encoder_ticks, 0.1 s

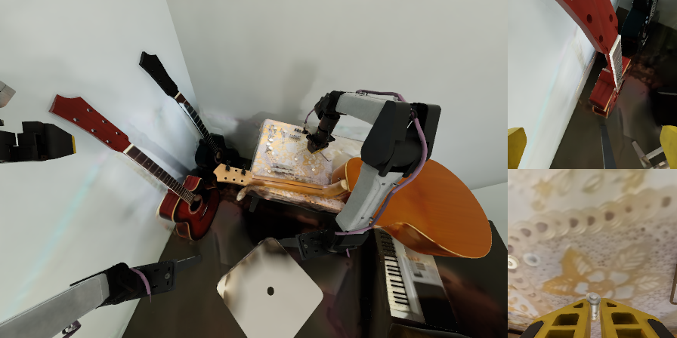R joints -9 124 95 -71 4 -20, 363 -382 46, -18 -3 -98, 19 -98 0, 5. L joints 13 77 97 -83 5 12, 275 361 309, 46 2 -89, 0 -100 -2, 94. Camera 50 -1 567, 44 -15 -88, -17 -98 9
1941,3454,3131,1238,2089,1816,5,2201,2926,3152,1103,2104,2187,94

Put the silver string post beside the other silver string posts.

1988,3502,3220,1190,2086,1836,0,2201,2926,3152,1103,2104,2187,94
